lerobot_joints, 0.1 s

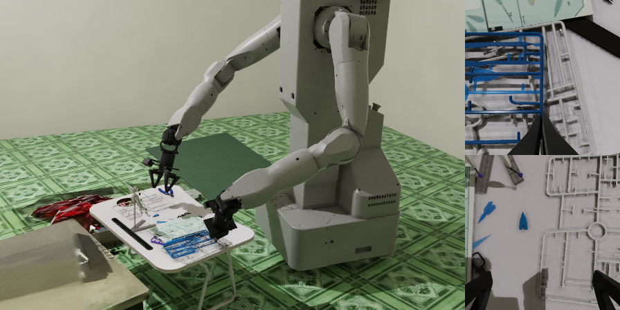R joints -51 -27 86 64 -87 -35 -15, 662 -47 95, 33 29 -90, 41 -90 -14, 89. L joints 11 31 -20 -63 -23 1 66, 528 303 25, 6 -48 -88, -98 -19 3, 3. Torso joints -590. Base. Camera 952 1846 926, -28 -90 -34, -95 30 0
{"right_j1.pos": -51.2, "right_j2.pos": -26.9, "right_j3.pos": 85.8, "right_j4.pos": 64.2, "right_j5.pos": -87.1, "right_j6.pos": -34.8, "right_j7.pos": -14.9, "right_grip.pos": 98, "left_j1.pos": 11.4, "left_j2.pos": 30.6, "left_j3.pos": -20.2, "left_j4.pos": -63.1, "left_j5.pos": -23.2, "left_j6.pos": 1.0, "left_j7.pos": 66.2, "left_grip.pos": 3, "t1.pos": -590.0, "forward.pos": 0.0, "left.pos": 0.0, "turn_left.pos": 0.0}

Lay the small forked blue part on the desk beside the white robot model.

{"right_j1.pos": -51.2, "right_j2.pos": -26.9, "right_j3.pos": 85.8, "right_j4.pos": 64.2, "right_j5.pos": -87.1, "right_j6.pos": -34.8, "right_j7.pos": -14.9, "right_grip.pos": 100, "left_j1.pos": 11.6, "left_j2.pos": 30.6, "left_j3.pos": -20.3, "left_j4.pos": -62.8, "left_j5.pos": -23.2, "left_j6.pos": 1.0, "left_j7.pos": 66.3, "left_grip.pos": 20, "t1.pos": -590.0, "forward.pos": 0.0, "left.pos": 0.2, "turn_left.pos": 0.0}
